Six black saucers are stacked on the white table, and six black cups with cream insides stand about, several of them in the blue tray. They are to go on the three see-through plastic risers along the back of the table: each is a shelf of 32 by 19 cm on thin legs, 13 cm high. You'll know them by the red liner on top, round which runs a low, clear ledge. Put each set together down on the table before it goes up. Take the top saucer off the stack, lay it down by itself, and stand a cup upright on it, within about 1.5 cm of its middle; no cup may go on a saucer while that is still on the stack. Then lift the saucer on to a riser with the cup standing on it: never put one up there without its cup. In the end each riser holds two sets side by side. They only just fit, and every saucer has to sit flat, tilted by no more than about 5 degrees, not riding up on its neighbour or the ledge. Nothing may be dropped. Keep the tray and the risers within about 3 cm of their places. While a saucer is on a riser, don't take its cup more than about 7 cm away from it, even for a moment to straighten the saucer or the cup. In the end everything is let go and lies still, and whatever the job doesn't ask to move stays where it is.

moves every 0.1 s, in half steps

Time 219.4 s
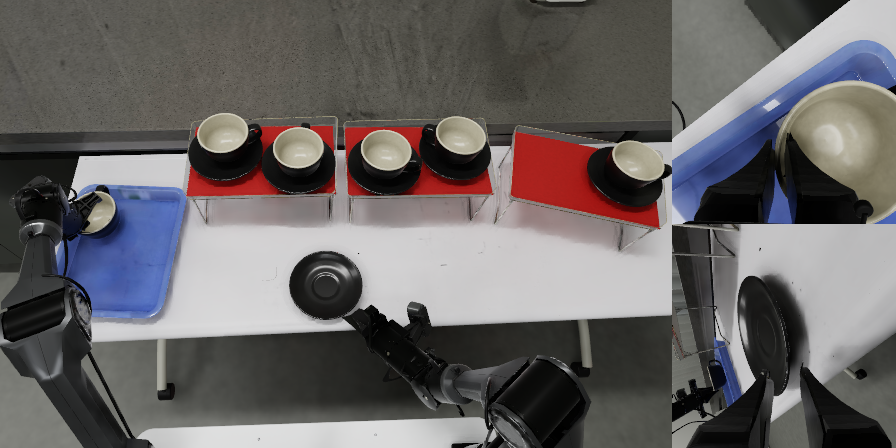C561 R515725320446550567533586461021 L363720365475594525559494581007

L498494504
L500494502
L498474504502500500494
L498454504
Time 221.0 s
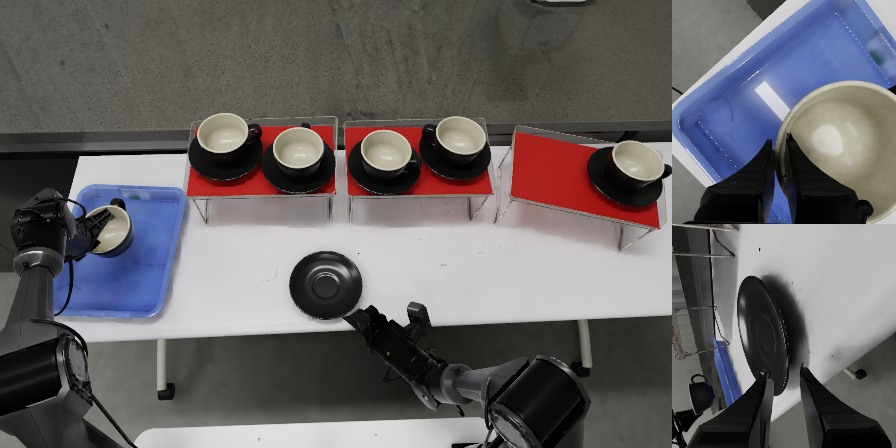C561 R515725320446551567533586461021 L383703345478594526566494575007

L547504474502510502494
L553506485502514502494
L565508487504518502494
L581512484502524502494
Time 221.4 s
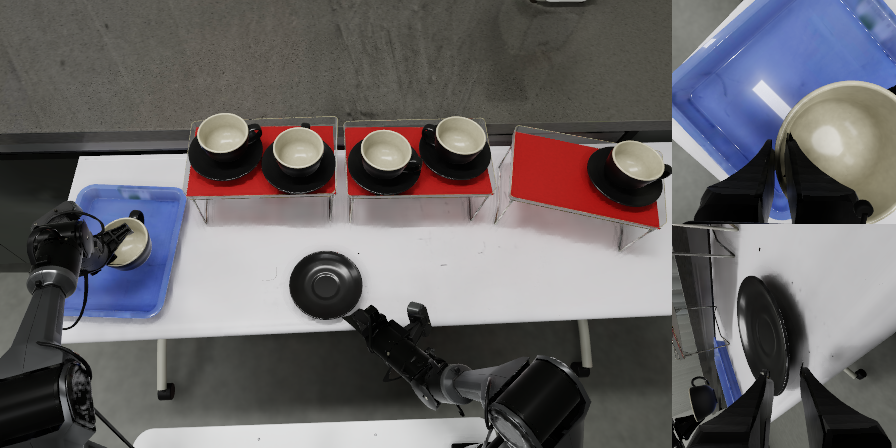C561 R515725320446551567533586461021 L393704340480594529571494570007

L558510493502518500494
L560508505500520500494
L569506513500524500494
L587508516500530500494
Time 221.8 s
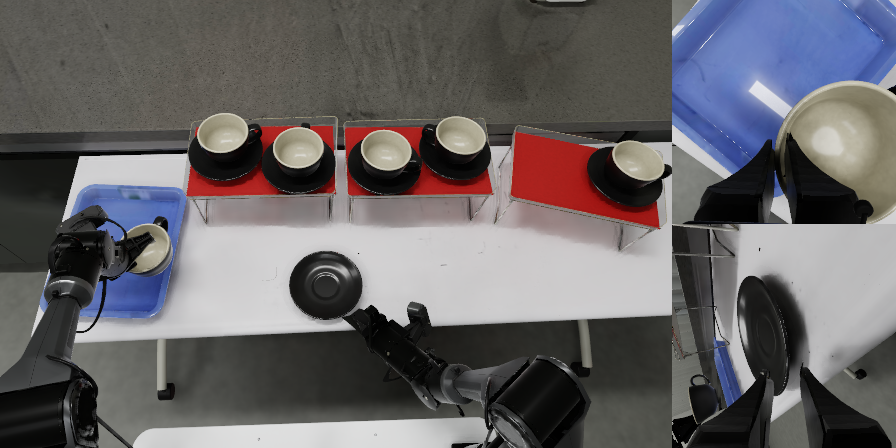C561 R515725320446551567533586461021 L403704339483594531579494561007

L593508519500534500494
L595508521500534500494
L593506521500532500494
L595506517500532500494
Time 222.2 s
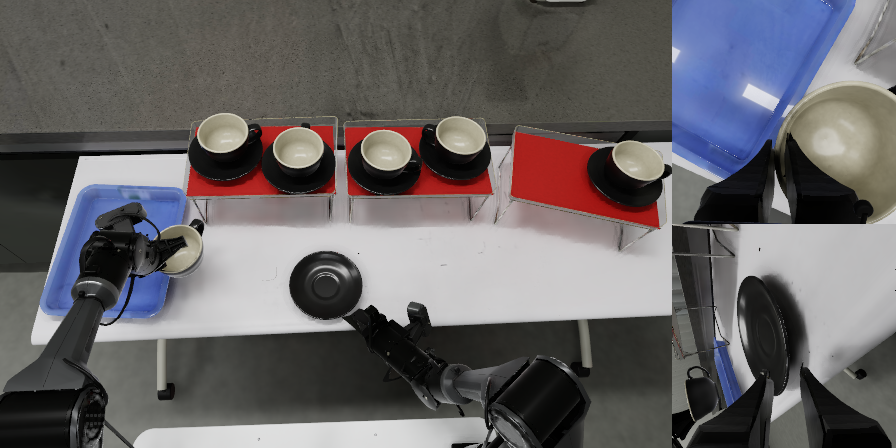C561 R515725320446551567533586461021 L417704341489594533589495545007

L595506513500532498494
L594506511500532498494
L596506507500532498494
L598506503500532500494
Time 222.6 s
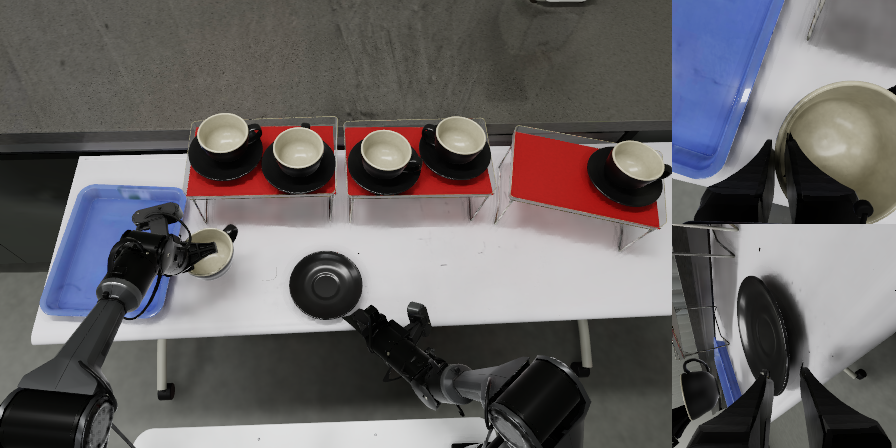C561 R515725320446551567533586461021 L430704342494594534595495531007

L596506501500532500494
L596506503502532498494
L596506505502532498494
L600506507502532498494
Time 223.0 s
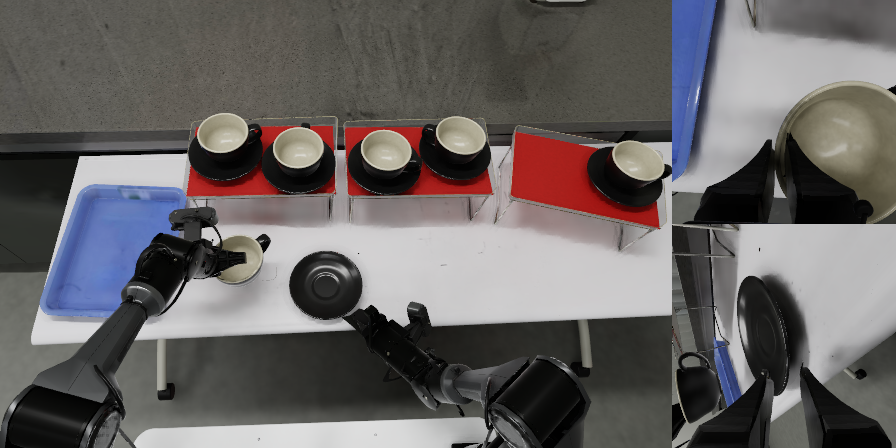C561 R515725320446551567533586461021 L446705340501593535599495511007

L572506510500522498494
L573508516500520498494
L581510518500522498494
L595512519500526498494
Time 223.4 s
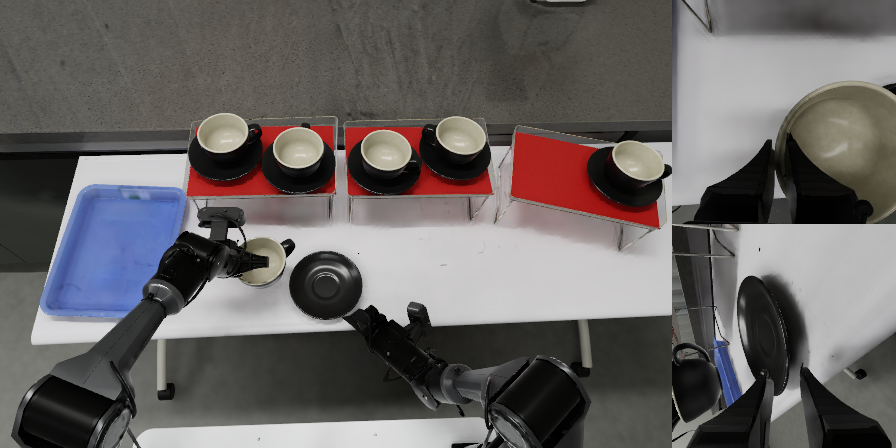C561 R515725320446551567533586461021 L457705342506593536600495498007

L573512516498520498494
L573512518498518498494
L581514520498518500494
L593516521500522500494
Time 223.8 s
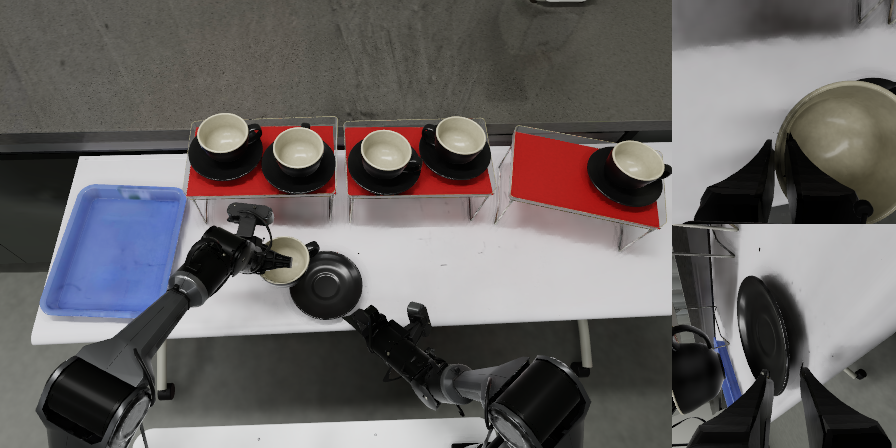C561 R515725320446551567533586461021 L469706344510593535599495487007

L571514514498516500494
L564514511498514498494
L562512511498514498494
L564510509500514498494
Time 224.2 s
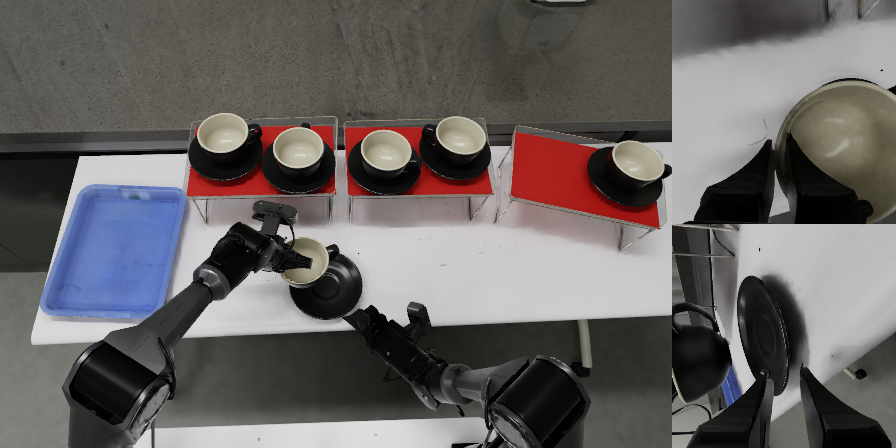C561 R515725320446551567533586461021 L477708346512593534598495480007

L560508507500512498494
L550506504500510498494
L538504504500508498494
L534504502500506498494
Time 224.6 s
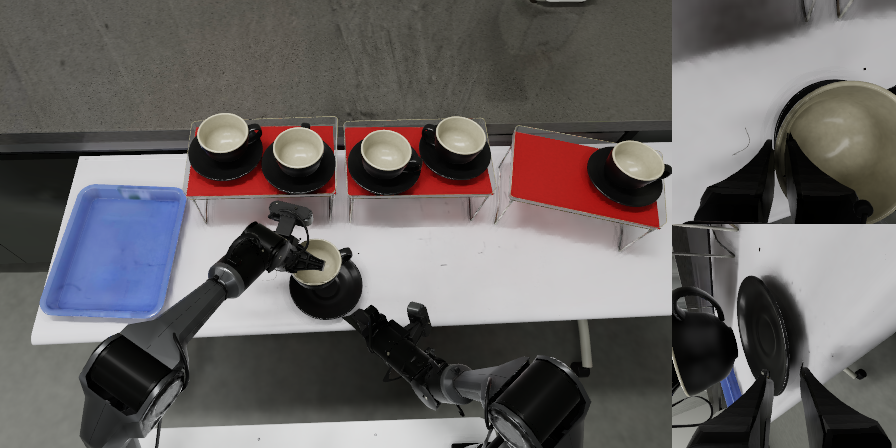C561 R515725320446551567533586461021 L483710347514593533596495474007

L532502502
L534502502500504498494
L534500502500506498494
L532500502
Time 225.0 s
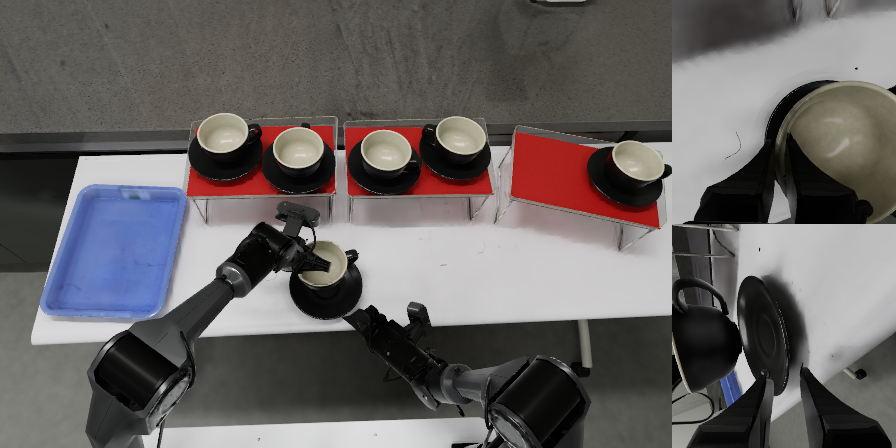C561 R515725320446551567533586461021 L487711347515593533596495471007

L528500501
L524498501
L518498501
L516496501
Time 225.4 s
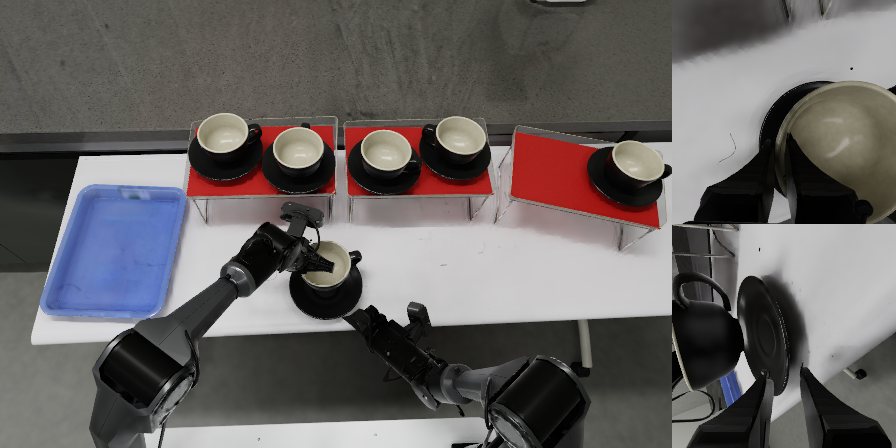C561 R515725320446551567533586461021 L488711347515593532595495470007

L514496501
L514496501
L514496501
L512498501
L508498500
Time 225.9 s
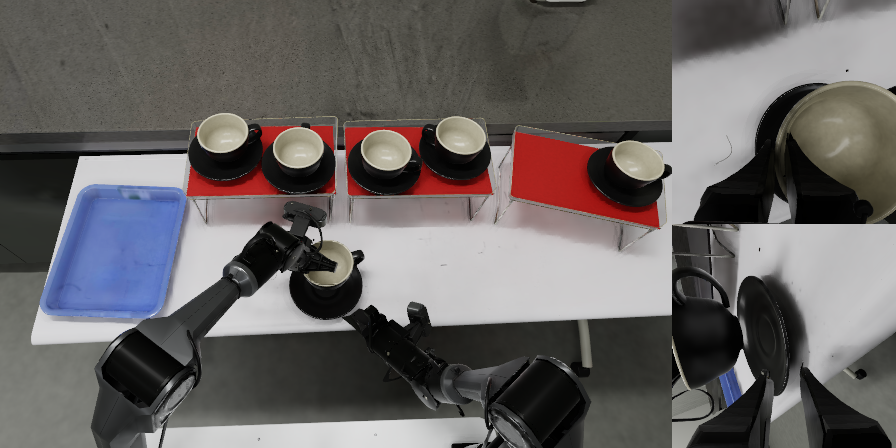C561 R515725320446551567533586461021 L489711347515593533595495470007

L504500500
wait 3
L498512496
L496524490498502498494
L495538486
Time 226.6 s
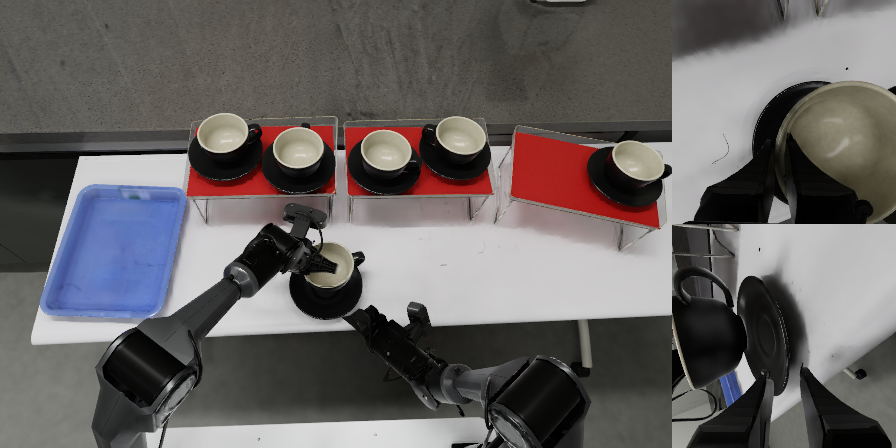C561 R515725320446551567533586461021 L490713346516594532595494470007

L491542482
L491536488
L494526492
L496516498502500500494
